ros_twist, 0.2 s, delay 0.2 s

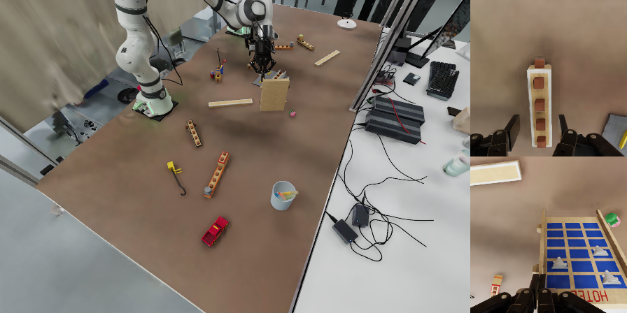R 512 -265 207, 32 -49 -82, 86 52 2, 5. L 267 143 68, 2 -17 -99, 99 10 0, 50. Camera 850 -1135 850, -29 50 -82, 87 49 -1

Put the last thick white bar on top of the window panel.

right_twist: {linear: {x: -0.021, y: 0.113, z: 0.049}, angular: {x: -0.01, y: -0.01, z: 0.49}}
right_gripper: {position: 0.000}
left_twist: {linear: {x: 0.000, y: 0.000, z: 0.000}, angular: {x: 0.00, y: 0.00, z: 0.00}}
left_gripper: {position: 0.050}
